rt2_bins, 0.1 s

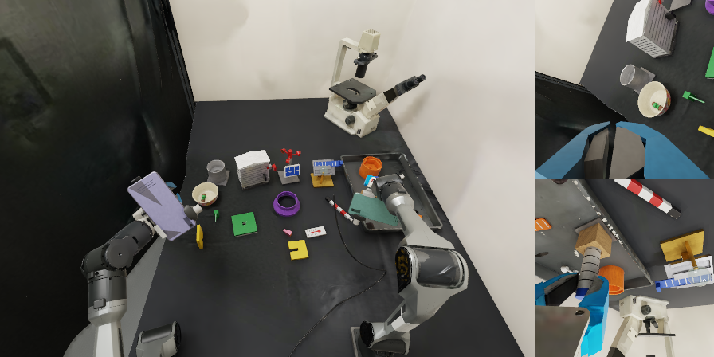R 502 -405 119, 60 -30 -74, 46 89 1, 28. L 330 258 270, 87 -15 -47, -49 -43 -76, 52. Camera -112 -6 858, 66 1 -75, 1 -100 -1

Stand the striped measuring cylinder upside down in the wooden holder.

0 127 128 128 127 126 128 225 128 128 128 128 128 128 165
